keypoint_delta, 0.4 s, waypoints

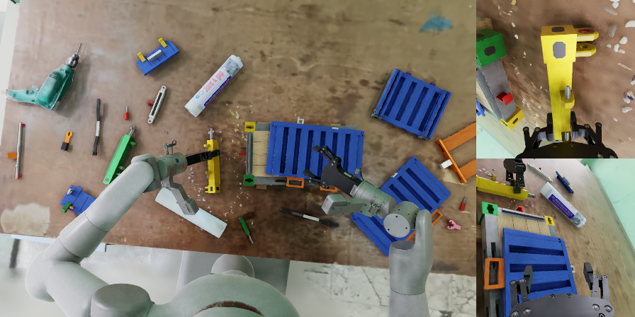R 199 1002 109, -72 40 56, 22 -63 74, 71. L -83 1120 147, 55 78 29, -81 59 -4, 22. Camera 1150, 0 99 12, 100 0 0

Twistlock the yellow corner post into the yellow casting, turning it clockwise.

R500500500500500500500500500 L500439499517488502482513500
